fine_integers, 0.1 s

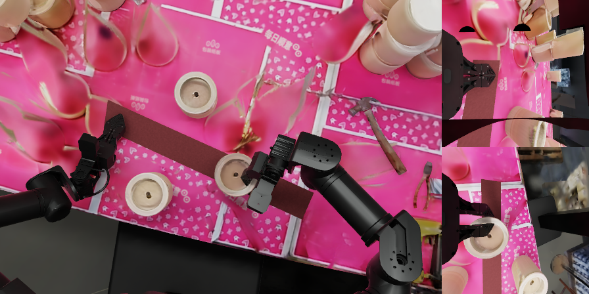R 330 -166 127, -30 9 -95, 27 96 1, 20. L 451 267 21, 79 -9 -61, -11 -99 0, 0. Camera 364 -69 1352, 4 1 -100, 17 -99 0
33045,-16571,12653,-3789,-28020,-750,2046,45138,26683,2067,27686,-1531,13578,0

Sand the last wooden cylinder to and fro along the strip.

32839,-17785,12133,-3851,-28021,-246,0,44467,26684,1385,27830,-1623,13310,0
